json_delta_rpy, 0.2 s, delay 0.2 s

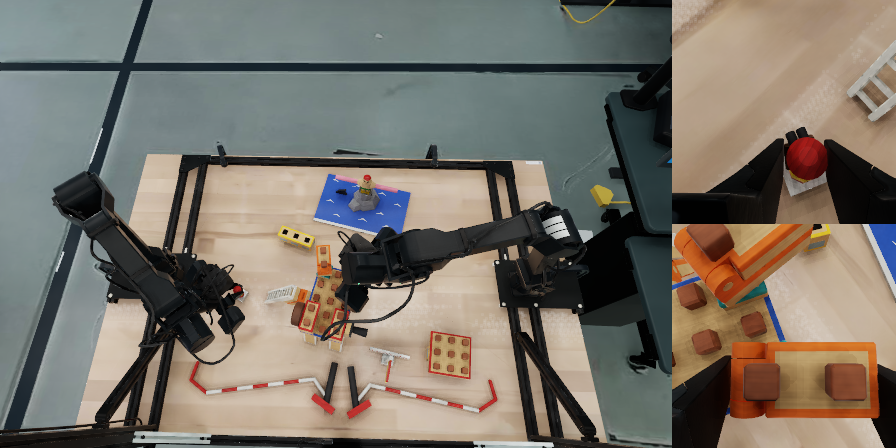R -19 -24 176, 27 40 -87, 83 -56 -1, 63. L -39 272 53, 43 -50 -75, -76 -65 0, 21. Camera -307 13 1034, 42 1 -91, 2 -100 0

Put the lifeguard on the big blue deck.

{"right": {"position": {"x": -0.1, "y": 0.3, "z": 1.0}, "rotation": {"roll": 0.1, "pitch": -0.2, "yaw": -0.1}, "grip": 0.97}, "left": {"position": {"x": 0.7, "y": -1.1, "z": 4.6}, "grip": 0.00}}
